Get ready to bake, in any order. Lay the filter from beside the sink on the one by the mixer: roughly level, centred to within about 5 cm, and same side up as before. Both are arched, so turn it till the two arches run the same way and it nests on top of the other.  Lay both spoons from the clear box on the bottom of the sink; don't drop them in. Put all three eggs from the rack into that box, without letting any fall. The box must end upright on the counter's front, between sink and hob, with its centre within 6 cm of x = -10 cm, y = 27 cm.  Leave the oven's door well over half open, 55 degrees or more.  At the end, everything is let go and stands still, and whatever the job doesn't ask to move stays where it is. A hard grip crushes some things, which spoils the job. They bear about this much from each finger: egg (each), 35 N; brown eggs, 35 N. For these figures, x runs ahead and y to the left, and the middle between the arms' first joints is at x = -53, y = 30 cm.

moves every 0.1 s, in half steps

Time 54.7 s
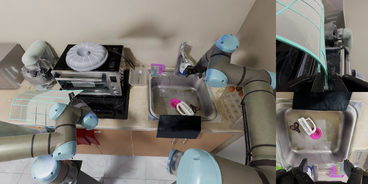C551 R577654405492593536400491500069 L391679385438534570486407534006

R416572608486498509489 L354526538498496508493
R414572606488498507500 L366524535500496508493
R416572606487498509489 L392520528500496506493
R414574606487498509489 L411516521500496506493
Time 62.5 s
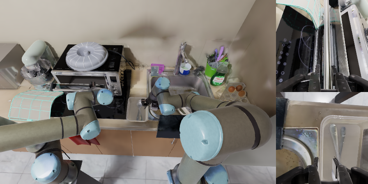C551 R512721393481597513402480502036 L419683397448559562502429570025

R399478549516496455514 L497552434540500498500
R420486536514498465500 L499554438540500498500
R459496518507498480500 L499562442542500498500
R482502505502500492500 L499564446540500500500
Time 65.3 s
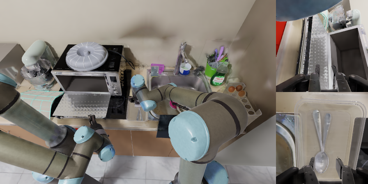C551 R499719399500598520400500500044 L424700361449537578501410544025

hold
hold
hold
hold
R503526486486498499490
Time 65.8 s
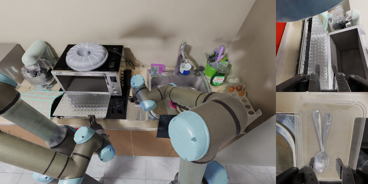C551 R499719399500598520400500500044 L423700361449537578501410544025

R505552474472496501490
R508578470466496500490
R507584474470498500500
R505568486482498499500
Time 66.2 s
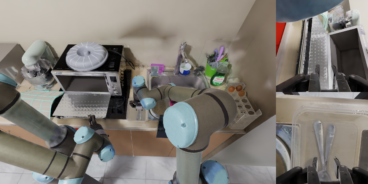C551 R500732393500600501400500498034 L423700361449537578501410544025

R500544494492500500500
R498516502
R500506500
hold
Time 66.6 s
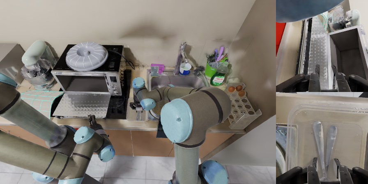C551 R500736393500600499400500498034 L423700361449537578501410544025

hold
R500496500
R500494500
R500494500
R500496502
R500496504
R500496504
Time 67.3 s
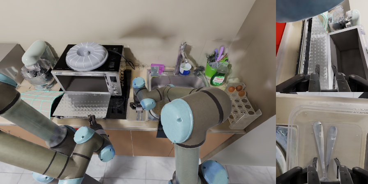C551 R500736393500600499400500498034 L423700361449537578501410544025

hold
hold
hold
R500500500500500500466
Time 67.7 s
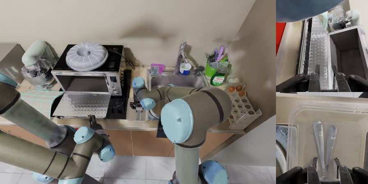C551 R500735393500600499400500498034 L423700361449537578501410544025

R500500498500500500466
R500500498500500500466
R500500500500500500482
R502476502500500500492
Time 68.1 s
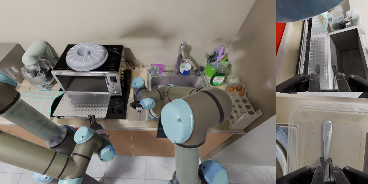C551 R500735393500600499400500498008 L423700361449537578501410544025

R502452502500500500492
R513416513500500500492
R521402521
R559426553
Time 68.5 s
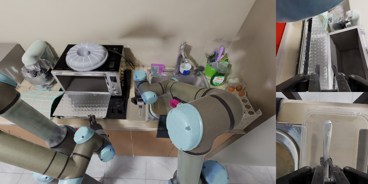C551 R503721396500600499400500498008 L423700361449537578501410544025

R588464575502502500492
R613498594
R613504596500504500492
R615508598
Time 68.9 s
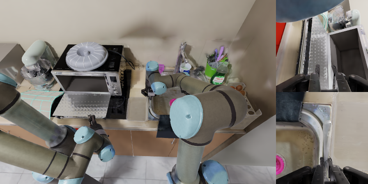C551 R522719412500600500400500500008 L423700361449537578501410544025

R615508596498506500492
R611512594
R611516596500504500492
R588560579
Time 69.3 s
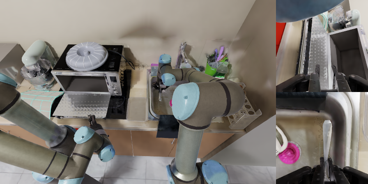C551 R543721430500600500400500502008 L423700361449537578501410544025

R567598562500502500492
R531636530
R511644515
R496652502
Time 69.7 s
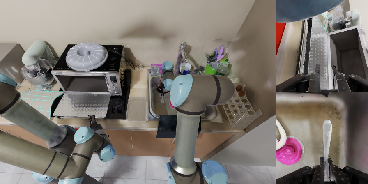C551 R549744436500600500400500503008 L423700361449537578501410544025

R494652502
R496632500
R496612500
R498576500
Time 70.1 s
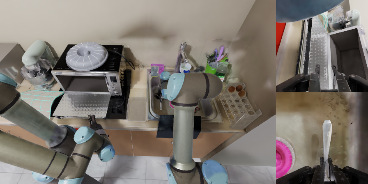C551 R548766436500600500400500503008 L423700361449537578501410544025

R498556500
R500536498
R500536496
R500522496
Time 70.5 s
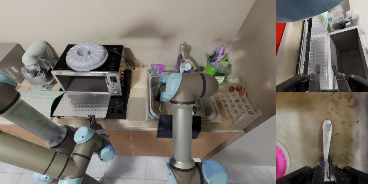C551 R548773436500600500400500503008 L423700361449537578501410544025

R498512498
R500502500500500500514
R500502502500500500510
R500502500500500500510
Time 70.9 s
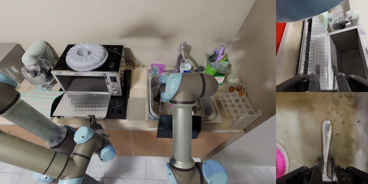C551 R548774436500600500400500503018 L423700361449537578501410544025

hold
R500504498
hold
hold
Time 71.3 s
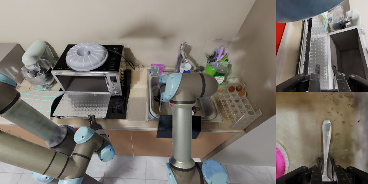C551 R548774436500600500400500503018 L423700361449537578501410544025

hold
hold
R500500500500500500482
R500500498500500500482
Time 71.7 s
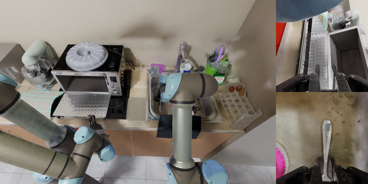C551 R548774436500600500400500503013 L423700361449537578501410544025

R500500500500500500482
R500500500500500500493
R500476500500502500493
R502454500500502500493
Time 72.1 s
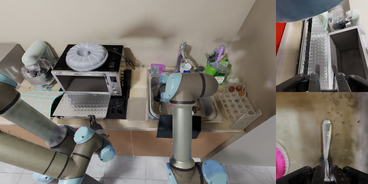C551 R548772436500600500400500503008 L423700361449537578501410544025

R532452508500512500493
R559472513500522500493
R563502513500524500493
R545518512500518500493
